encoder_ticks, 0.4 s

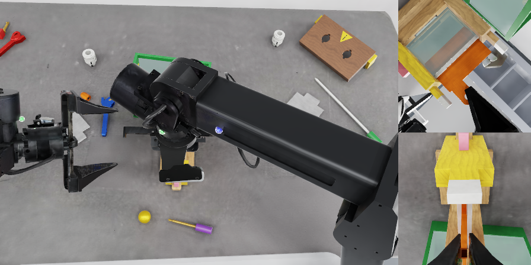R joints 56 112 106 -74 16 -123, 275 4 150, 27 -1 -96, 5 100 0, 4. L joints -4 73 37 -8 60 -90, 276 125 155, 26 -90 -36, 70 -7 71, 101. Camera 1 4 704, 46 -7 -89, -4 -100 5
2684,3326,3257,1211,2227,644,4,1998,2883,2474,1958,2736,1026,101

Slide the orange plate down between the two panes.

2681,3324,3221,1244,2224,639,0,1998,2883,2474,1958,2736,1026,101
